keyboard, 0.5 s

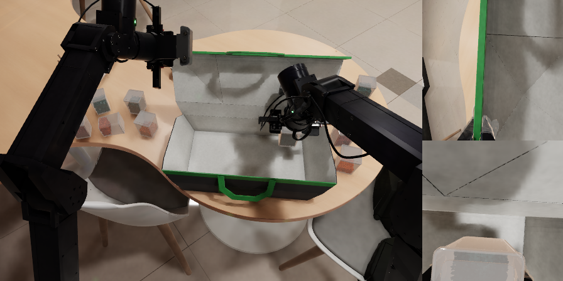R 184 606 456, 5 92 40, 99 -1 -10, 49. L -94 434 567, 57 58 57, -7 74 -67, 5. Camera 704, -3 82 57, 100 4 0

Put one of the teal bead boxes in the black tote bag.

R> a3 f34 w7 k2 x14 L> f1 s1 k1 x5
